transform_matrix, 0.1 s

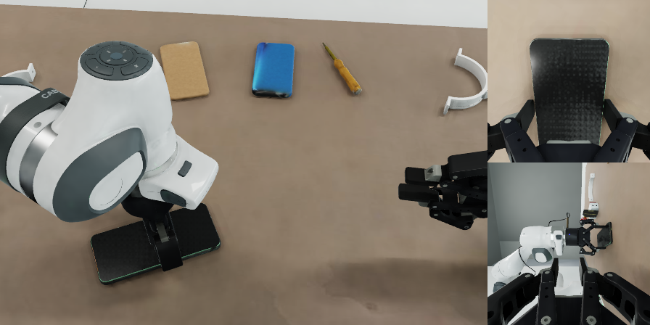R 435 -176 148, 7 100 0, 0 0 -100, 32. L 421 145 -1, 0 -3 -100, -91 -42 1, 87. Camera 9 4 717, 62 4 -79, 7 -100 1
right matrix: 0.998 0.005 0.070 0.435 -0.070 0.002 0.998 -0.176 0.004 -1.000 0.002 0.148; gripper: 0.032
left matrix: 0.416 -0.909 -0.002 0.421 -0.909 -0.416 -0.027 0.145 0.024 0.013 -1.000 -0.001; gripper: 0.087

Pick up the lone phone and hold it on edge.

right matrix: 0.998 0.004 0.070 0.435 -0.070 0.001 0.998 -0.176 0.004 -1.000 0.001 0.148
left matrix: 0.416 -0.909 -0.003 0.422 -0.909 -0.416 0.000 0.146 -0.002 0.003 -1.000 0.003; gripper: 0.081
